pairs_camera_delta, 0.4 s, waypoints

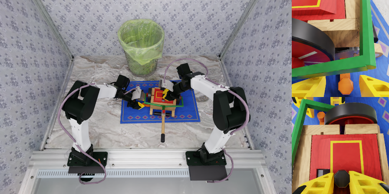R 113 -11 882, -60 33 73, 13 -86 49, 17. L -17 35 918, 84 35 42, -12 87 -48, 38. Camera 853, -1 -50 -87

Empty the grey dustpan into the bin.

R: position x=+0 y=+0 z=+0 grip=-17 | L: position x=-2 y=+11 z=+10 rotation rx=-0.2 ry=-2.2 rz=+0.1 grip=-6
